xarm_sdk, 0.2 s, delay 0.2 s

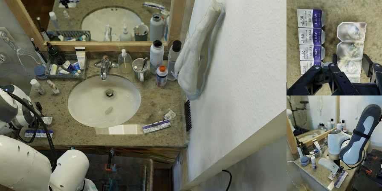R 347 293 31, 1 0 -100, 100 7 1, 45. Camera -65 -288 1186, 46 4 -89, 7 -100 -1
arm.set_servo_cartesian([346.6, 292.7, 31.0, 179.3, 0.1, 94.2])
arm.set_gripper_position(435)

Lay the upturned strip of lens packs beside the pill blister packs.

arm.set_servo_cartesian([353.0, 295.0, 16.9, 179.9, 0.0, 93.8])
arm.set_gripper_position(51)
